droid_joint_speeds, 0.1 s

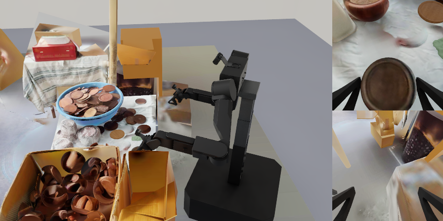R joints -5 9 -1 -85 0 -1 34, 603 -285 -116, 83 -12 -54, -4 -99 15, 99. L joints -20 -59 20 100 61 2 -47, 485 526 46, 71 3 -71, 5 -100 1, 86. Torso joints 140. Base. Camera -152 1713 1229, 31 -77 -56, -93 -37 0

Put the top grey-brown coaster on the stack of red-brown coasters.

[0.00, 0.00, 0.00, 0.00, 0.00, 0.00, 0.00, 0.01, 0.00, 0.00, -0.04, -0.03, -0.03, 0.00, 0.04, 0.24, 0.000, 0.000, 0.000, 0.00]
